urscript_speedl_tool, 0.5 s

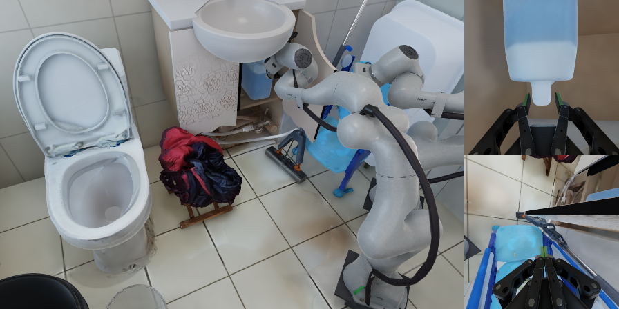R 485 804 1108, -38 87 31, -56 -49 67, 0. L 155 681 1336, -35 34 87, -93 0 -37, 60. Camera 1295, 3 72 70, 100 -4 0

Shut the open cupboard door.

speedl(in_tool([0.000, 0.000, 0.000, 0.00, 0.00, 0.00]), a=5) # right
rq_move(255) # right
speedl(in_tool([0.033, 0.002, -0.116, 0.00, 0.00, -0.01]), a=5) # left
rq_move(79) # left
